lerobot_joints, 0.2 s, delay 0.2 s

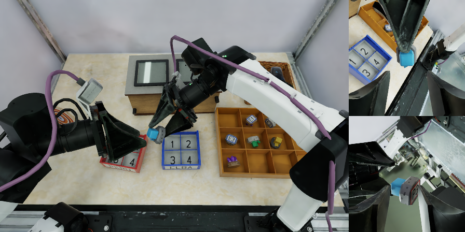R joints 36 107 101 -65 -58 50, 216 44 269, -36 80 -47, -26 -58 -77, 38. L joints -23 46 47 -19 41 -24, 185 92 290, 39 -89 -22, -69 -44 58, 53. Camera -5 -5 709, 50 2 -87, 0 -100 -2
{"right_j1.pos": 36.2, "right_j2.pos": 107.1, "right_j3.pos": 101.5, "right_j4.pos": -64.7, "right_j5.pos": -58.4, "right_j6.pos": 50.3, "right_grip.pos": 44, "left_j1.pos": -23.0, "left_j2.pos": 45.9, "left_j3.pos": 47.3, "left_j4.pos": -19.1, "left_j5.pos": 41.4, "left_j6.pos": -23.9, "left_grip.pos": 61}

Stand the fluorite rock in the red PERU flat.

{"right_j1.pos": 36.2, "right_j2.pos": 107.1, "right_j3.pos": 101.5, "right_j4.pos": -64.7, "right_j5.pos": -58.4, "right_j6.pos": 50.3, "right_grip.pos": 37, "left_j1.pos": -23.0, "left_j2.pos": 46.1, "left_j3.pos": 47.4, "left_j4.pos": -18.6, "left_j5.pos": 41.1, "left_j6.pos": -24.1, "left_grip.pos": 62}
